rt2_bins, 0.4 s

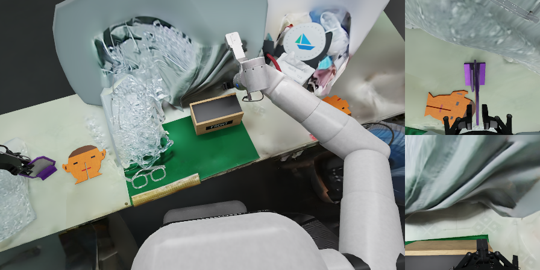R 579 -155 141, 50 7 -86, 14 -99 0, 0. L 393 580 106, 12 -17 -98, 82 57 0, 15. Camera 119 20 844, 37 -5 -93, -15 -99 0

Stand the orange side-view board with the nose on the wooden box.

0 128 128 128 128 128 128 255 126 131 143 128 128 128 195
